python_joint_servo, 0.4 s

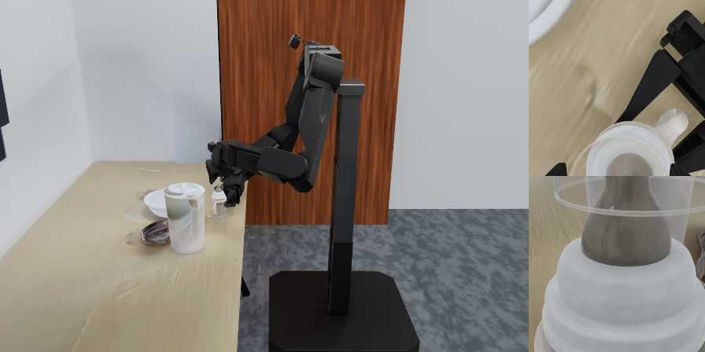R joints -20 -3 38 -44 11 37 -33, 492 150 62, 27 96 -5, 96 -27 0, 39. L joints 17 -36 -32 99 41 -26 -64, 501 154 161, 28 -43 -86, -85 -53 -1, 41. Torso joints 20. Base. Camera 300 1982 846, 1 -94 -34, -100 -1 0
right.servo_j([-0.353, -0.051, 0.670, -0.771, 0.195, 0.642, -0.567])
right.gripper.move(0.039)
left.servo_j([0.305, -0.621, -0.564, 1.730, 0.708, -0.457, -1.115])
left.gripper.move(0.041)
torso.move(0.020)
base.move(0.000, 0.000, 0.000)

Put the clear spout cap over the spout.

right.gripper.move(0.028)
left.servo_j([0.303, -0.619, -0.571, 1.725, 0.705, -0.457, -1.114])
left.gripper.move(0.031)
